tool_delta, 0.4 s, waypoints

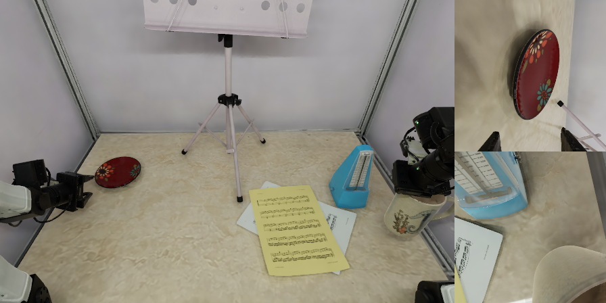R 415 480 430, 8 90 42, 98 1 -21, 9. L -435 591 556, 22 55 81, 14 -84 53, 47. Camera 666, -1 64 77, 100 1 0

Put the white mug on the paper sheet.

R453349435511507472491 L500500500500500500501
